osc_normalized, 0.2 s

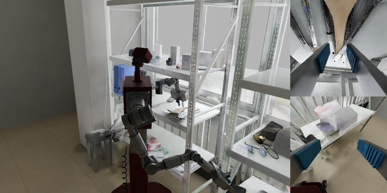R 516 -390 -106, 74 -3 -67, -3 -100 2, 74. L 375 447 67, 26 30 -92, -78 63 -1, 34. Base. Head 50 46. Camera -21 -1387 825, 3 94 -34, 100 -4 0

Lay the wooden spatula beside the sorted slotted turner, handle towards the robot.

[0.000, 0.000, 0.000, 0.000, 0.000, 0.000, -1.00, -0.009, 0.002, -0.097, -0.027, 0.033, 0.027, 0.07, 0.000, 0.000, 0.000, 0.000, 0.000]
